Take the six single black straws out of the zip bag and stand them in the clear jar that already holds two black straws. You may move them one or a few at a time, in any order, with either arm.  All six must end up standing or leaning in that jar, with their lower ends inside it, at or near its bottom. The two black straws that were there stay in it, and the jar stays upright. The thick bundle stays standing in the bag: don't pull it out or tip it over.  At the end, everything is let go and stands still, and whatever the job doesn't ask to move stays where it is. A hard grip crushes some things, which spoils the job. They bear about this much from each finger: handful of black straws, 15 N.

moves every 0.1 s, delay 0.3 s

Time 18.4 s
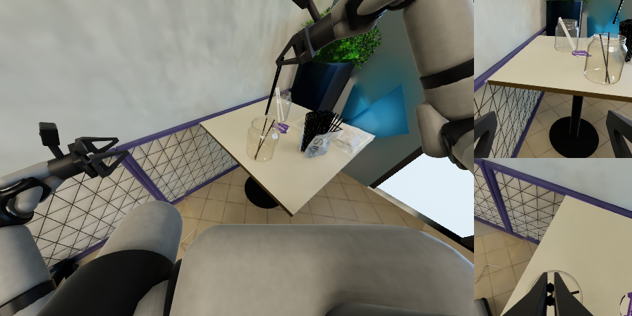C546 R532522373432557546551492586005e603533292 L413566331567506574574499433089e433593228

R491500500499499500500
R492500500
R493500500500499499500e499492500
R494500500e501491498
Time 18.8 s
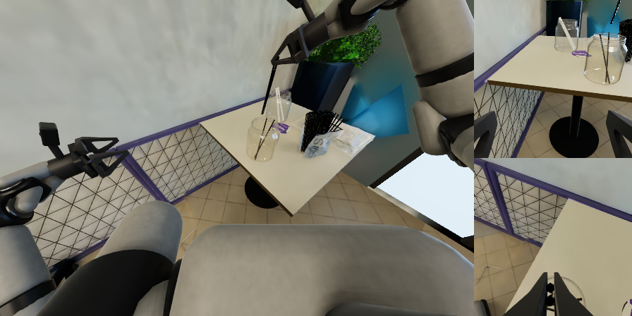C546 R529521374431557545550492586005e601532293 L413566331567506574574499433089e433593228

R498498499
R502498500
R502499500
hold
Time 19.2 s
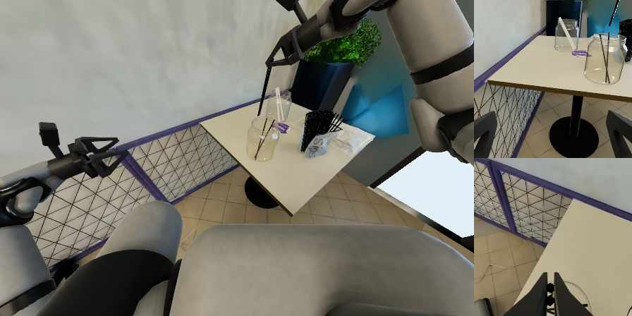C546 R526522374431558544548492587005e601531293 L413566331567506574574499433089e433593228

hold
hold
hold
hold
R501509501
